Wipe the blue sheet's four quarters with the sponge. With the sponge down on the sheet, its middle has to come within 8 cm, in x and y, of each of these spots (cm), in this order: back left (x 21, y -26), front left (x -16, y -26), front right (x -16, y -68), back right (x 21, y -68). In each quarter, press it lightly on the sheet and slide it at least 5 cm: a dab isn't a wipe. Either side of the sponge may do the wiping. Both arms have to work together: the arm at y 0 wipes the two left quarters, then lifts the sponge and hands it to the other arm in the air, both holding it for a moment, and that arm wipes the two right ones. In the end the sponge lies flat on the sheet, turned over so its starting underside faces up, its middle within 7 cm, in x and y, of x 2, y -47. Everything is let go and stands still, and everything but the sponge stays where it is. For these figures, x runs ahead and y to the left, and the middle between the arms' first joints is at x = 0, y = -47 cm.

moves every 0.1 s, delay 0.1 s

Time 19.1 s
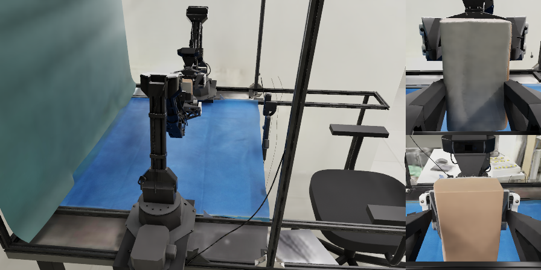C532 R481628552486500401401499514073 L481637553510477597599500490046

R501500497
R501499498
hold
hold
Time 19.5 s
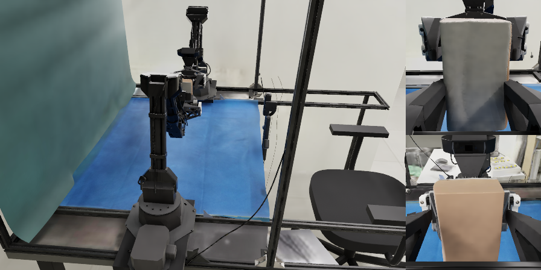C532 R481628551486500401401499514073 L481637553510477597599500490046

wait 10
R500500500500500500460
R499500500500500500460
R499499500500500500466
R499499500500500500481
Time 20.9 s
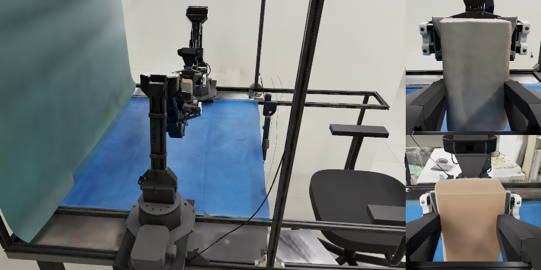C532 R481628551487500401401499513046 L481637553510477597599500490046

R499500500500500500481
R499500500500500500481
hold
hold
hold
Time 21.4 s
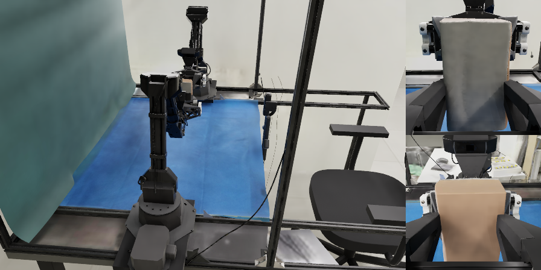C532 R481628551487500401401499513046 L481637553510477597599500490046

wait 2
L501500501500500500528
L500500501500500500528
L502500500500500501521
L501501500500500500505
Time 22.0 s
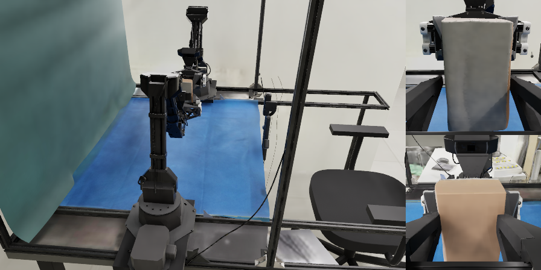C532 R482628551487500401401498513046 L481637553510477597600500490069

hold
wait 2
R503502511501500499490 L500500489
R506504522502499498490 L499499477
R515512535513497494490 L497498463497500501500
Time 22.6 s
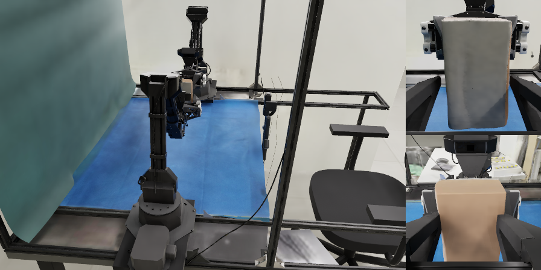C532 R482628553487500401401499513046 L481637551510477597600500490072

R524519541522495490490 L495495455495500501500
R533528542529493489490 L495494450493500501500
R538535541532493489490 L495493449492500501500
R540540538535492490490 L494493449491500501500
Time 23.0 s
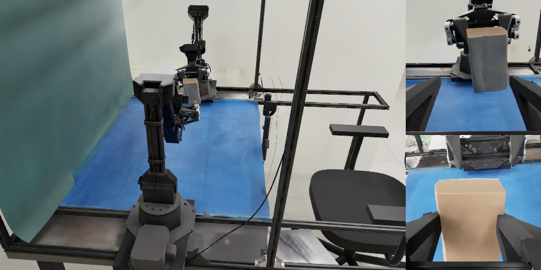C532 R489633564493526404401508509046 L479634536510482598600501490072

R541543535535492491490 L494493449490500501500
R541543531535493493490 L495493453490500501500
R540541528535494495490 L495494456491500501500
R539543525535493499490 L496497465492500501500
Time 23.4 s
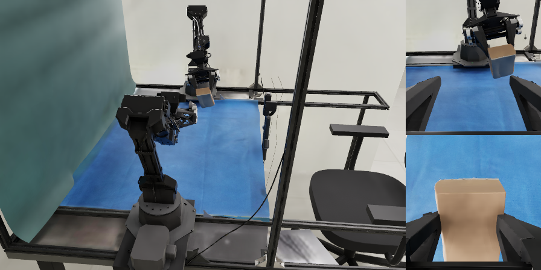C532 R502648574505563422402517507046 L478628519511490599599501489072

R538546525536494501490 L496499473492499500500
R538547523535495503490 L497504486494499500500
R536549522535496505490 L499506495496500500500
R533551520535497507490 L500508501497500501500
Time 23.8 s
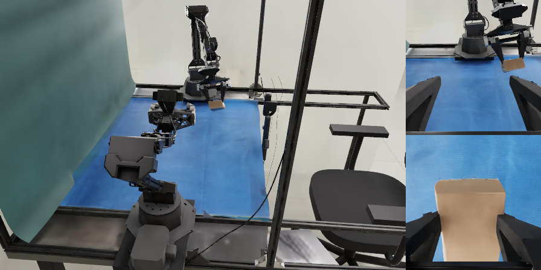C532 R516664581509589456401514508046 L476625510510495599599501490072

R530552518535499509490 L499509502496500500500
R523548514528500509490 L499508503497500500500
R518545512523501509490 L499508503497500500500
R510534508513500506490 L499507502
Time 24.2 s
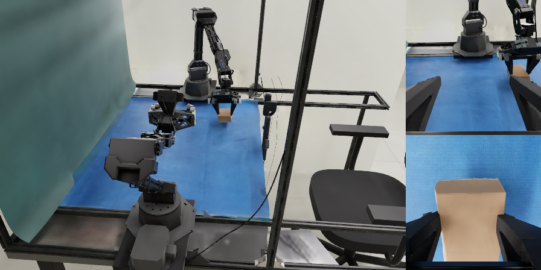C532 R526683585500600492401501510046 L477626510511496599599501489072

R505526507506499503490 L500504502
R501513504
R500506503
R500505504
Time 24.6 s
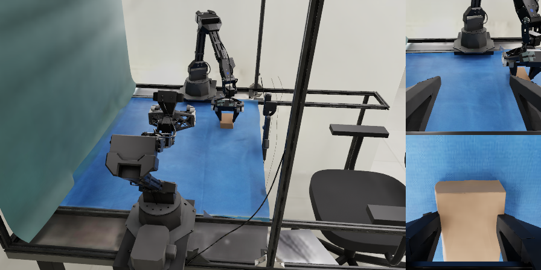C532 R528690586497600499401498510046 L476628510510498599599501490072

R500505505
R499505505
R499505505
R499505505
R499505506
R499505505
R499505506
R499505505
R499505506
R499504506
R499504506
R499505505
R499505506
R488503507
R477502508
R459502510
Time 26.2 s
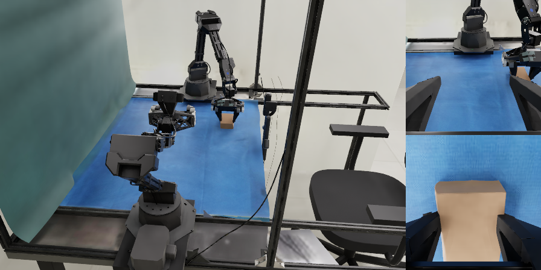C532 R528690585498600498400498510046 L476628510510498599599501490072

R443503511
R433503513503502502490
R432502514503502502490
R432503515503502501490
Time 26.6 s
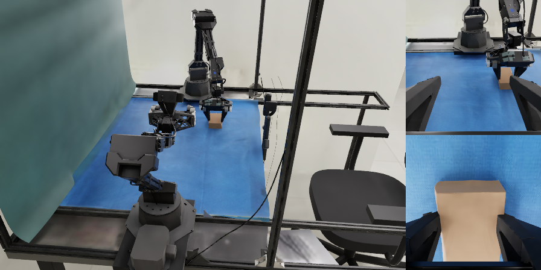C532 R511690586498600498400498508046 L476628510510498599599501490072

R433503516503502501490
R433503518503502501490
R434502517
R436503517
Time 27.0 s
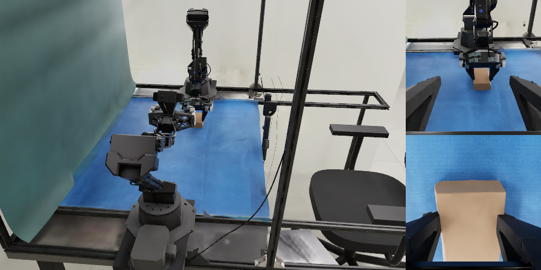C532 R489690588497600498400498509046 L476628510510498599599501490072

R437503517
R438503518
R438502516
R438503515
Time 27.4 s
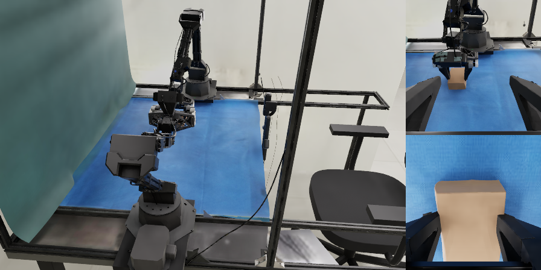C532 R467690591497600498400497509046 L476628510510498599599501490072

R438503515
R438502514
R438502514
R440503515
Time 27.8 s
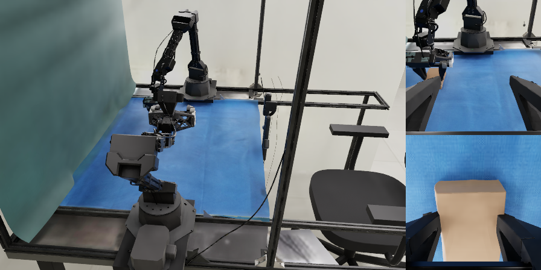C532 R446690593496600498400497509046 L476628510510498599599501490072

R443503515
R452502514
R460503513
R477502511
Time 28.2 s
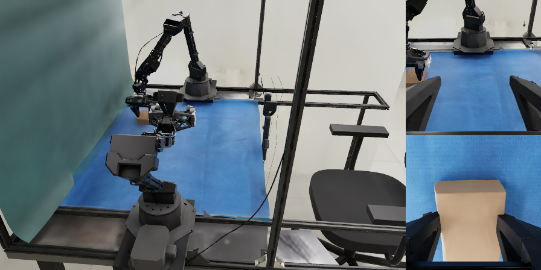C532 R428691595496600499400497509046 L476628510510498599599501490072

R488502510
R496502509
R497502509
R497502509
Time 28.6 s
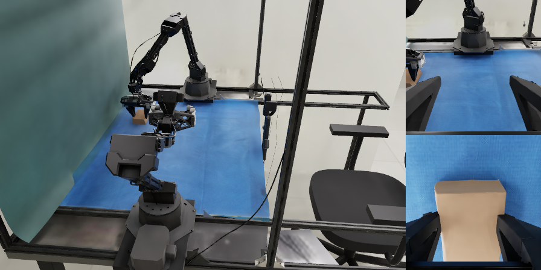C532 R424691596496600499400497509046 L476628510510498599599501490072

R497502509
R498503510
R498503509
R498502509
R498502509
R498502509
R498502508
R499503508
R498502509
R501493505
R505485501
R514478490
R523472476
R534472460
R543473450498497501490
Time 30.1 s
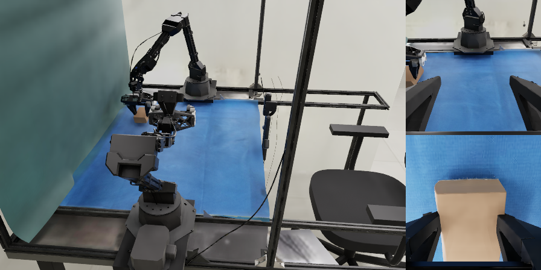C532 R428687593498600502401498512046 L476628510510498599599501490072

R549478444498497501490
R552480441
R553487441
R554493442
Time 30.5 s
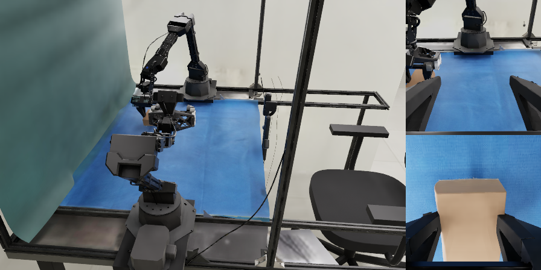C532 R443681574496600501401496511046 L476628510510498599599501490072

R554498443
R554501444
R549505449
R545506454
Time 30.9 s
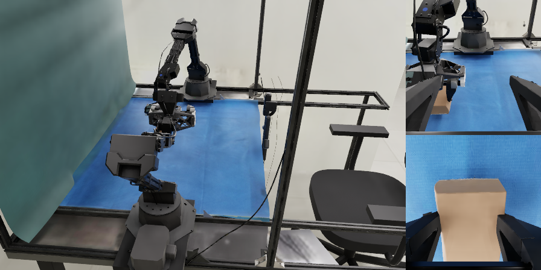C532 R459682555496600501401496510046 L476628510510498599599501490072

R535510463
R529512470
R519511481
R513510489
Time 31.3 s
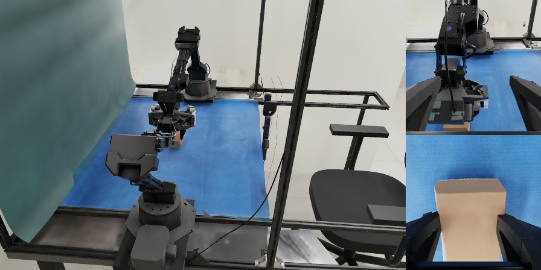C532 R470689543496600501401496510046 L476628510510498599599501490072

R508503494
R507496495
R507497497
R507497498
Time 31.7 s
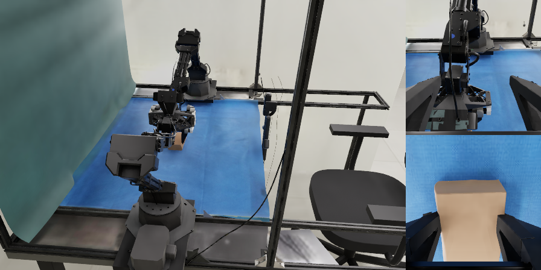C532 R471691541496600501401496510046 L476628510510498599599501490072

R507496497
R506497498
R506497499
R505498499
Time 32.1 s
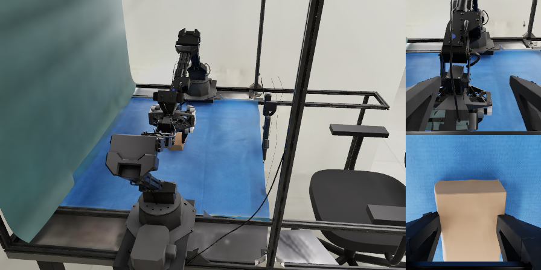C532 R471691541496600501401496510046 L476628510510498599599501490072

R503498500
R501497500
R500497500
R500498500
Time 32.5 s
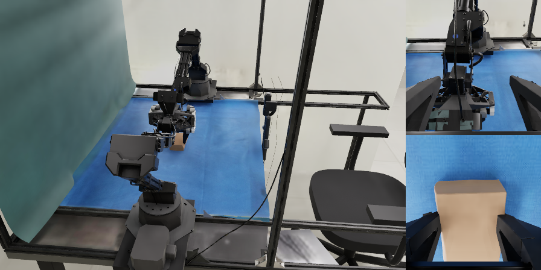C532 R472690541497600500401497509046 L476628510510498599599501490072

R500498500
R499497500
hold
hold
hold
R499497500
R500499500
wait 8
R499500500500501500528
R499500500500501500528
R499500500500500500521
hold
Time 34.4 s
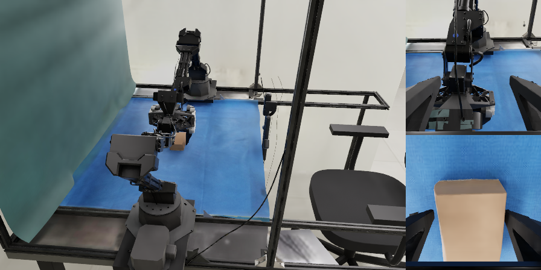C532 R473690541497600500401497510070 L476628510510498599599501490072

hold
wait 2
R499489501
R500479501
R500465503
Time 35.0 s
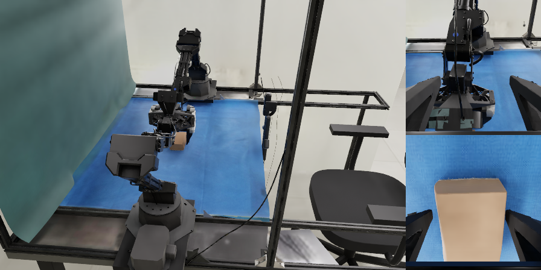C532 R473689541497600501401497510072 L476628510510498599599501490072

R500456504
R500455508
R499457511
R500467514
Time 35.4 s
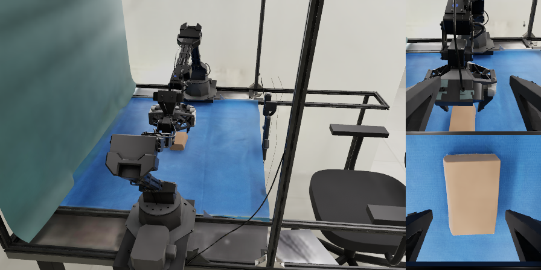C532 R473675544497600501401497510072 L476628510510498599599501490072

R500477515
R499489511
R499497506
R498501503
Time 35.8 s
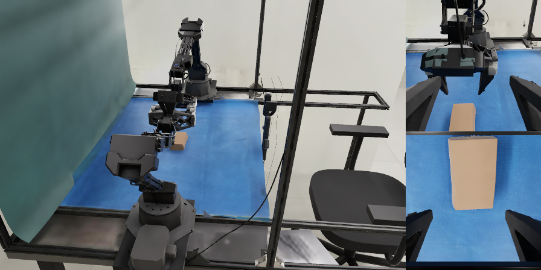C532 R474667547497600499401497510072 L476628510510498599599501490072

R498503502
R498502501
R497501501
R497502501
R497501500
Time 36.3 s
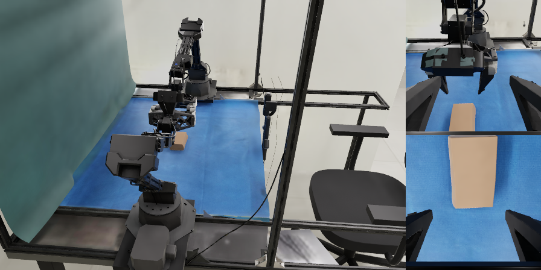C532 R474667548497600500401497510072 L476628510510498599599501490072

hold
hold
hold
hold
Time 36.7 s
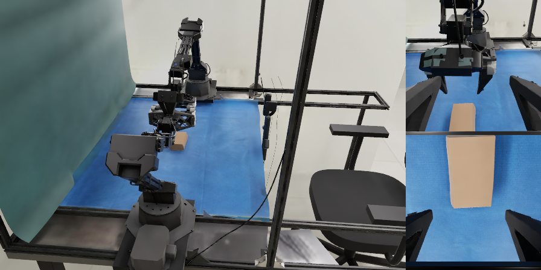C532 R473667548497600500401497510072 L476628510510498599599501490072

hold
hold
hold
hold
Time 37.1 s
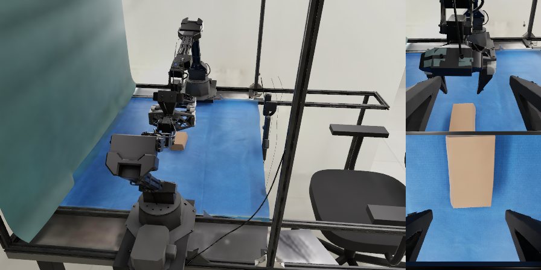C532 R473667548497600500401497510072 L476628510510498599599501490072

hold
hold
hold
hold
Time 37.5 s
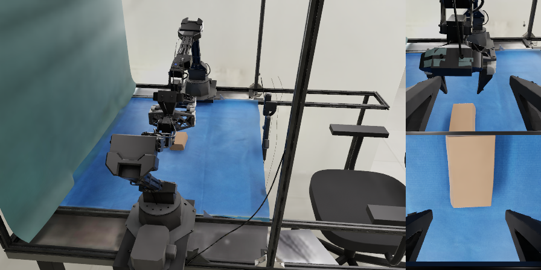C532 R473667548497600500401497510072 L476628510510498599599501490072

hold
hold
hold
hold
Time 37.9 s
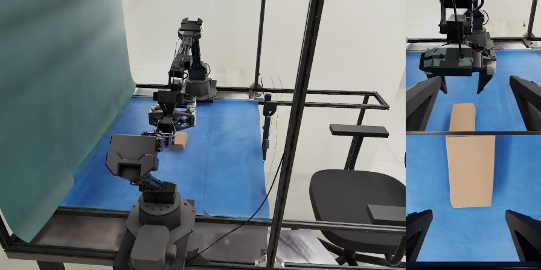C532 R473667548497600500401497510072 L476628510510498599599501490072

done
